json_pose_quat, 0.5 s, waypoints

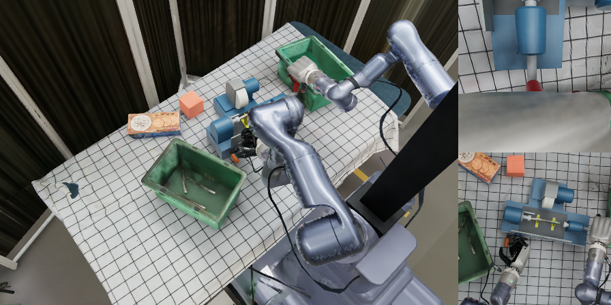R 480 -261 160, 8 -2 -100, 98 -18 9, 35, tips -13 92 121, -28 121 144, -27 72 89, -41 85 76, -54 84 63. L 416 85 124, 43 61 -67, 41 -79 -46, 34, tips 2 97 116, 18 127 137, 22 85 85, 38 88 75, 62 88 84. Camera -26 490 1081, 41 -34 -85, -63 -77 0
{"right": {"position": [0.480, -0.261, 0.160], "rotation": [0.034, 0.768, 0.638, 0.027], "gripper": 0.035, "thumb": [-0.013, 0.092, 0.121], "index": [-0.028, 0.121, 0.144], "middle": [-0.027, 0.072, 0.089], "ring": [-0.041, 0.085, 0.076], "little": [-0.054, 0.084, 0.063]}, "left": {"position": [0.416, 0.085, 0.124], "rotation": [0.296, -0.903, -0.132, -0.283], "gripper": 0.034, "thumb": [0.002, 0.097, 0.116], "index": [0.018, 0.127, 0.137], "middle": [0.022, 0.085, 0.085], "ring": [0.038, 0.088, 0.075], "little": [0.062, 0.088, 0.084]}}

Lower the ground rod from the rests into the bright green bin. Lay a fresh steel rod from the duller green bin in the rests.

{"right": {"position": [0.484, -0.225, 0.179], "rotation": [0.034, 0.766, 0.641, 0.045], "gripper": 0.036}, "left": {"position": [0.428, 0.109, 0.157], "rotation": [0.233, -0.900, -0.299, -0.216], "thumb": [0.001, 0.097, 0.115], "index": [0.018, 0.126, 0.137]}}
